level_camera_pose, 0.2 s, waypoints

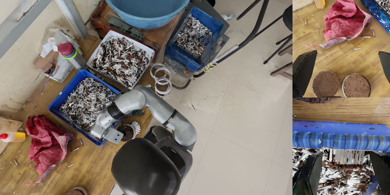R -187 745 52, -14 99 8, -51 0 -86, 59. L -356 589 -221, -31 62 72, 90 -4 43, 82. Camera 794, 1 97 26, 100 -1 0
R453686263486599508449500414059 L411647195469562572590496543082

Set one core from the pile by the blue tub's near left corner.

R453673263486599509450501413030
